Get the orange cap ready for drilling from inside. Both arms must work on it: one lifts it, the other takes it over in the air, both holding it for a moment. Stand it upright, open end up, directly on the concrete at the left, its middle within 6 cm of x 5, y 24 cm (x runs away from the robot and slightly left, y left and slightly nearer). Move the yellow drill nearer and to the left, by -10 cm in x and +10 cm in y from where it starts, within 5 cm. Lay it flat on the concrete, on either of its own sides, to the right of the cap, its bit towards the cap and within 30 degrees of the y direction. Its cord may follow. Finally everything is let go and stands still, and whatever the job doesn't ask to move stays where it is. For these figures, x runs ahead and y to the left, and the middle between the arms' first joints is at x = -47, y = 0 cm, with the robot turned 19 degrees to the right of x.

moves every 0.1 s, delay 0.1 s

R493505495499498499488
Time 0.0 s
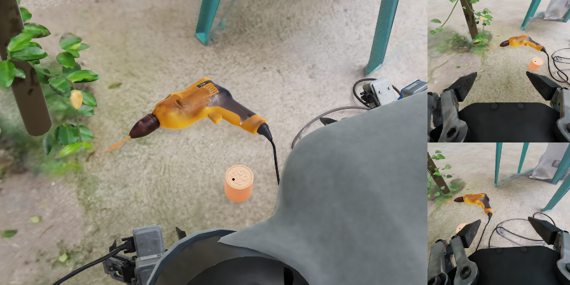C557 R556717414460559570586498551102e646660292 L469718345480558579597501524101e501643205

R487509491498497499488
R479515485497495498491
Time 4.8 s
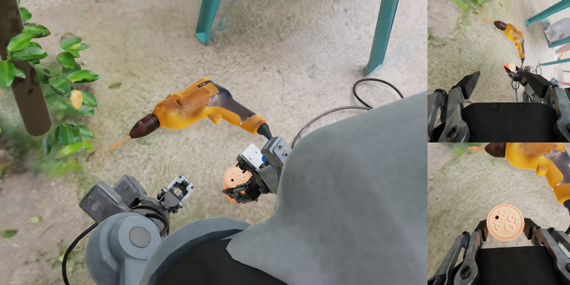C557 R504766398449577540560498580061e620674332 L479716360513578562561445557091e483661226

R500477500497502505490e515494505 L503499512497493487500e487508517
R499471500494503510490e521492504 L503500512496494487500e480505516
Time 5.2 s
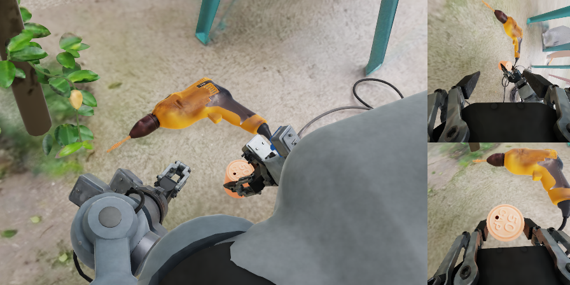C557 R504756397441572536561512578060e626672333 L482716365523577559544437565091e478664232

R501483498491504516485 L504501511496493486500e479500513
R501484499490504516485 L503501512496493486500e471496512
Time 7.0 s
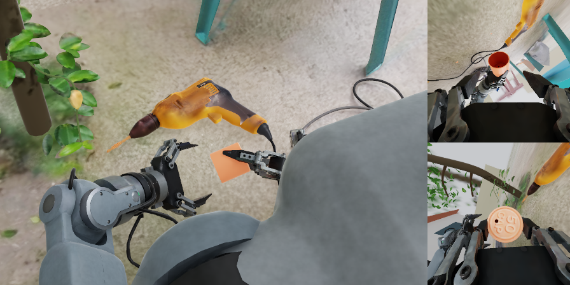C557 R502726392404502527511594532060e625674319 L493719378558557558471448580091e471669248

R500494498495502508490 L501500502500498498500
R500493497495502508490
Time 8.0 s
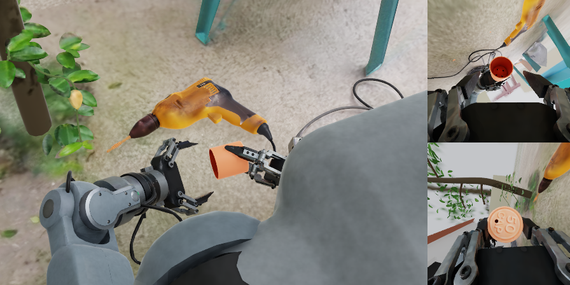C557 R502722391406488532495598521060e621675318 L493718379559555559468449580091e477672250

hold
hold
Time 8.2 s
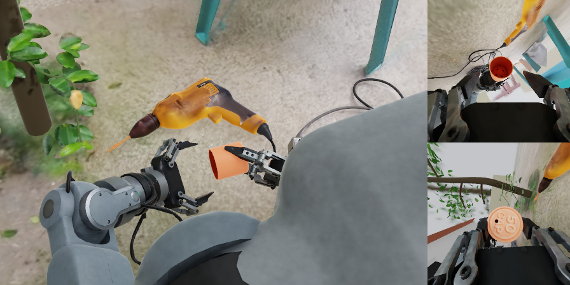C557 R502722391406488532495598521060e621675318 L493719379559555559468449580091e477672250

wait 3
L507505505500502500500
L514510510499504500500
L523512517499505500500
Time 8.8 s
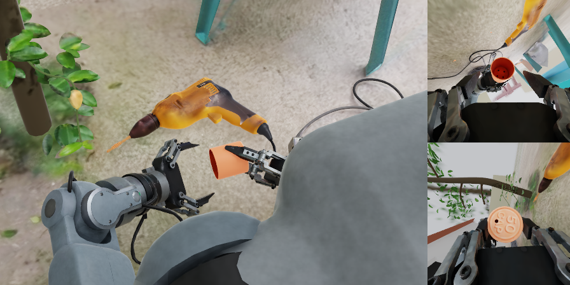C557 R502722391406488532495598521060e621675318 L496721380560556557470450581091e477672252

L527513520500505501500
L524510517501504500500
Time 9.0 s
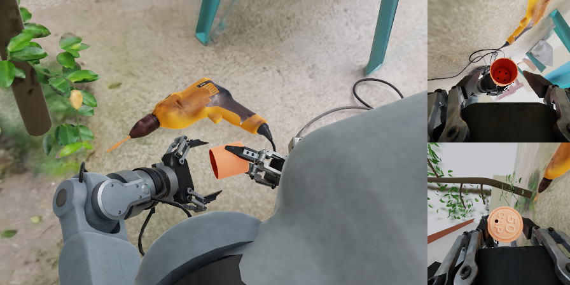C557 R502722391406488532495598521060e621675318 L500724384561557555473450582091e478674256

L517507513
Re505498506 L508504508
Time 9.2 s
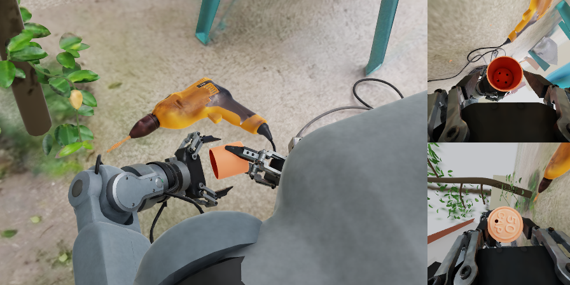C557 R502722391406488532495598521060e622675319 L504726386562556554474449582091e479675259

Re506498507 L506501505e491498501
R499501498 L502500503500500500460e488497499
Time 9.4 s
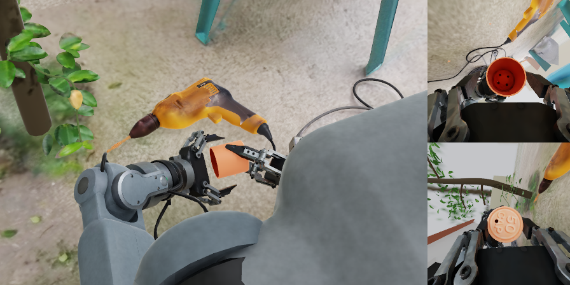C557 R503722391406488532495598521060e622675320 L506726387563555555473449582091e478674260

R499501498 L499501500499500501460
L499499501500500501463
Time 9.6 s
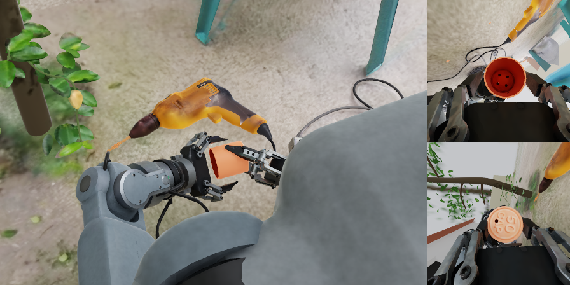C557 R503722391406488532495598521060e623675320 L505726388562556554473450582062e477674260

L500499500500500501482
L500499500500500500484
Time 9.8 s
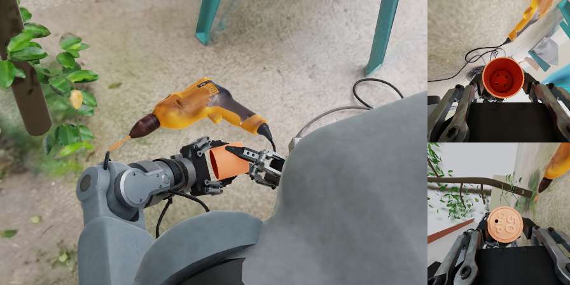C557 R503722391406488532495598521060e623675320 L505726388562556554473450582061e477674260

L500500499500500500484
L500500499500500500484
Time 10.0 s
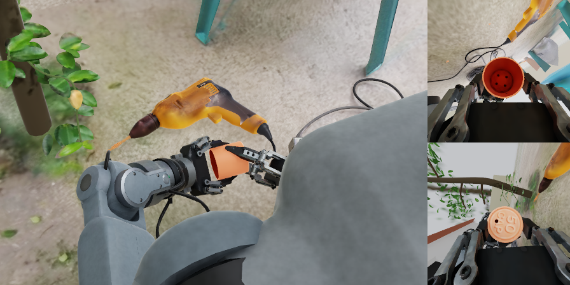C557 R503722391406488532495598521060e623675320 L505726388562556555473450582061e477674260

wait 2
L500499500
R500500500500500500531
R500500500500500500531
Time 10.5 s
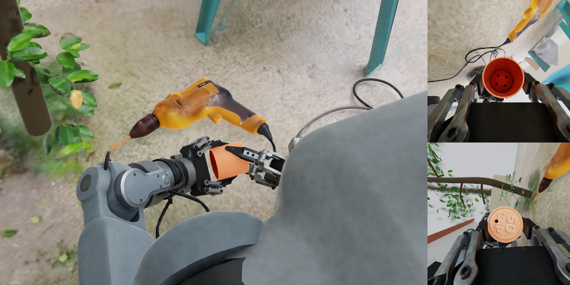C557 R503722391406488532495598521064e623675320 L505726388562556555473450582061e477674260

R500499500500500500526
R500499500500500500509
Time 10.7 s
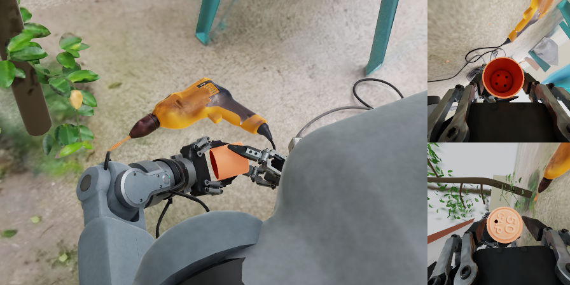C557 R502722391406488532495598521089e623675320 L505726388562556555473450582061e477674260

hold
hold
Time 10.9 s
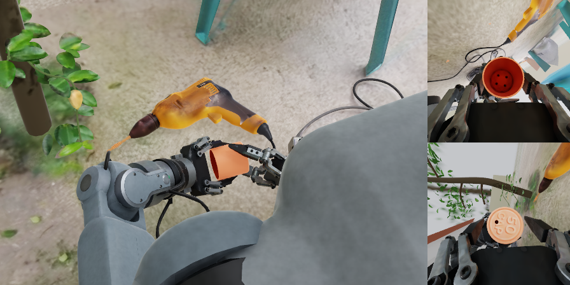C557 R502722391406488532495598521090e623675320 L505726388562556554473450582061e477674260

R511501502 L489500497
R522502504 L478500494
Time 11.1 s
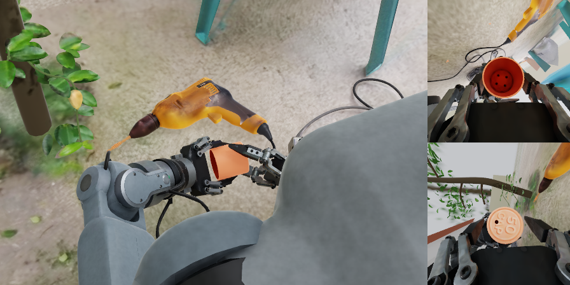C557 R503722391406488532495598521090e624674320 L505725387563556554474450582061e476674259

R525505510503500496500 L466503491500501505490
R520507513506500492500 L463504489499501508490
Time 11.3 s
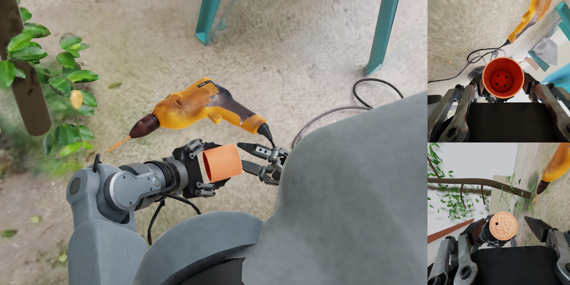C557 R509723392406490531497597522090e626673321 L499726385562558554475449583061e473673258

R517506515507500492500 L465502491499501509490
R513505516509499490500 L465503491499502513490
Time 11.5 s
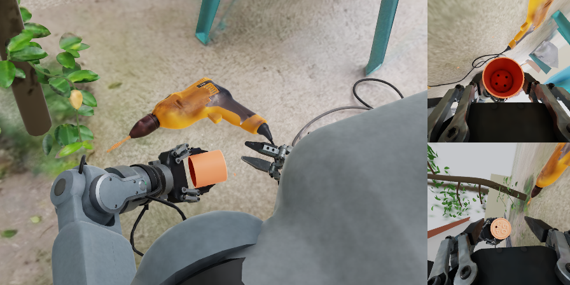C557 R512724395405494531503596527090e629672322 L492727383558562553479449583061e470671257

R509507518511499488500 L465506489499504516490
R504501513507499493500 L479502494500502510490
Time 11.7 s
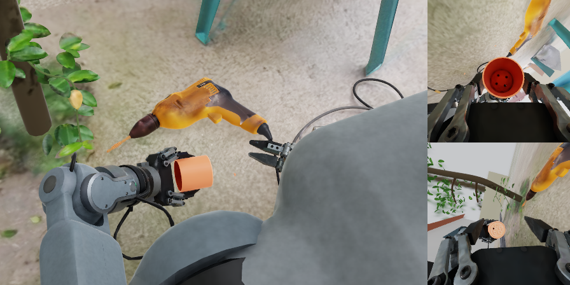C557 R514726399405501530511593534090e632671324 L485728380552569550487448584061e467670256

R501503512507499493500 L481504494500502511490
R502508515510499489500 L474508491499503515490e482489493
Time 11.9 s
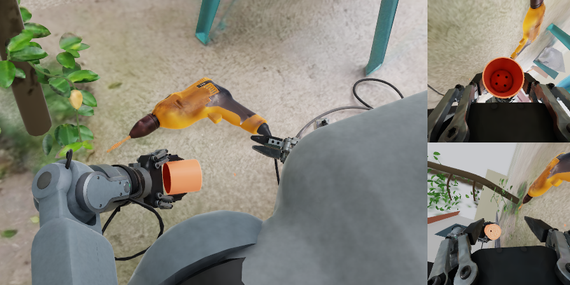C557 R515727400405504530515591538090e633670326 L481729379548573550492447585061e464668255

R503508521512499486500 L467510488498504518490e477486492
R501506521512499487500 L468511488498504518490
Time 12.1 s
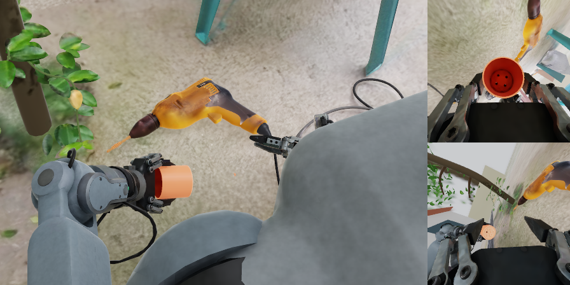C557 R516729405405511530525586545090e634669329 L474732376539579547501449586061e461666253

R499506520512499487500 L471510489499504518490
R499507519511499487500 L470510488499504518490
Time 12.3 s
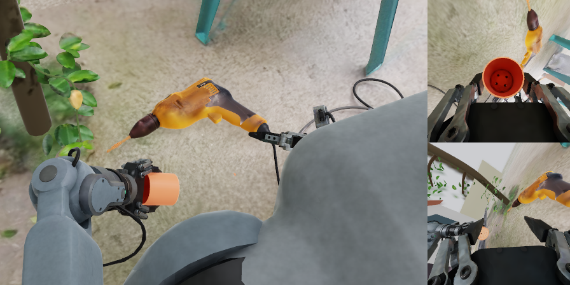C557 R515731408407518531533579552090e635668331 L468734375529584546510450586061e458664252

R500507519511498487500 L470511487498504517490
R499507520512498487500 L470511488498504517490
